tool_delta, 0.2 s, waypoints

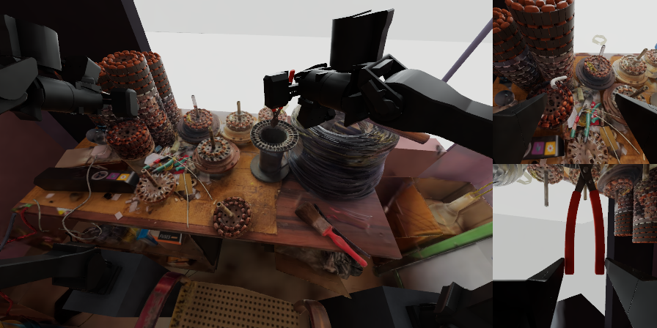R 98 198 430, -37 28 89, -92 1 -39, 48. L -336 268 428, 9 62 78, 99 -1 -11, 86. Camera 569, 0 76 65, 100 0 0

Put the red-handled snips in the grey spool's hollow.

R504500501501500499455 L500500500
